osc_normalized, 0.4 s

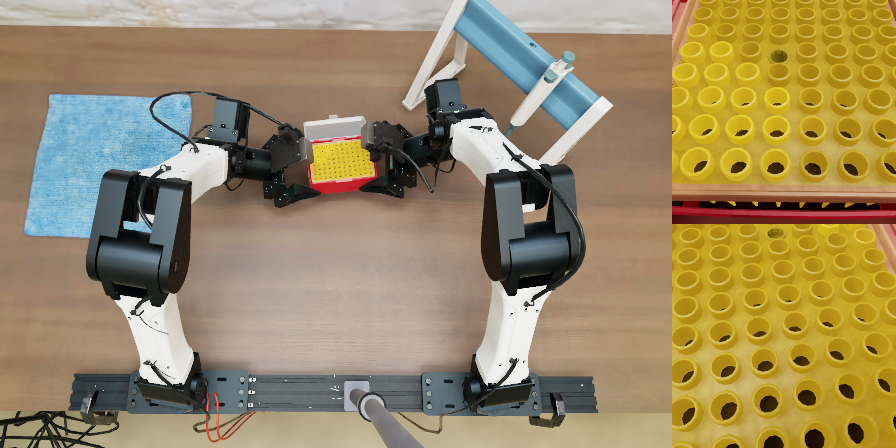R 404 -56 58, 0 79 -62, 100 -3 -5, 84. L 392 48 55, 9 -84 -53, -99 -14 4, 81. Camera 28 12 899, 30 -1 -95, 1 -100 2

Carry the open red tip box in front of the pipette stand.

[-0.220, -0.129, 0.123, 0.004, -0.002, -0.129, -0.21, -0.154, -0.112, 0.125, 0.007, -0.001, -0.126, -0.21]
